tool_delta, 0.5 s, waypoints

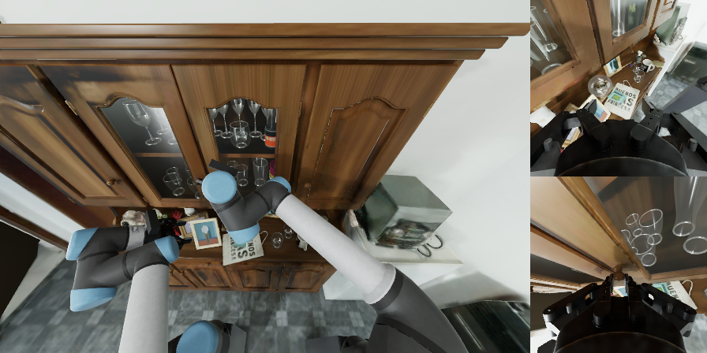R -211 434 426, -37 67 64, 87 49 -1, 20. L -325 582 315, 60 65 47, 62 0 -79, 85. Camera 960, 0 66 75, 100 0 0

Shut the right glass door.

R500500500500500500539 L509525533500500500501
